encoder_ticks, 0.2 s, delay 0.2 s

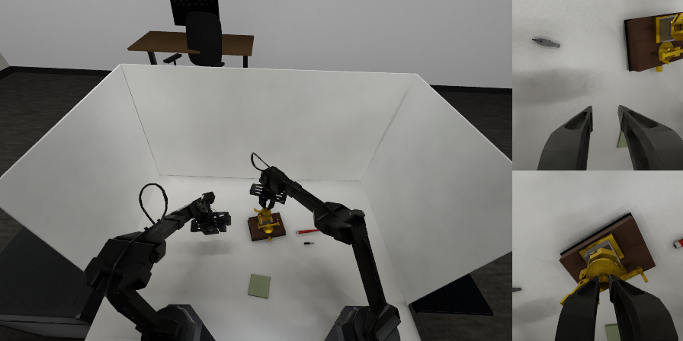R joints 32 41 -27 -2 76 53, 452 -7 134, 0 0 -100, -34 -94 0, 11. L joints -8 1 38 -28 41 10, 332 178 144, 18 -34 -92, 0 -94 35, 27. Camera -114 69 943, 70 -3 -72, -1 -100 3
2416,2509,1737,2029,2915,2655,11,1954,2055,2477,1725,2511,2161,27

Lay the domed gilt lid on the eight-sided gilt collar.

2416,2508,1743,2029,2916,2654,0,1954,2055,2477,1725,2511,2161,26
